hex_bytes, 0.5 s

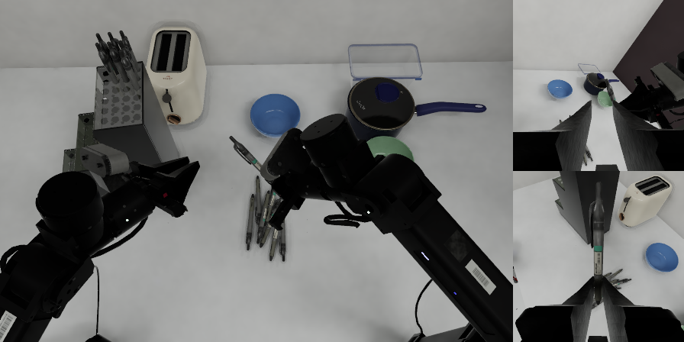R 19 608 286, -59 72 37, 53 -1 85, 9. L -110 533 273, 68 24 69, 70 -49 -52, 25. Camera 902, -1 90 44, 100 1 0

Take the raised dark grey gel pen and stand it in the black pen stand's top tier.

84B7E87FF80B83D8D3FFF6CB8CC9407D57DD658B4D
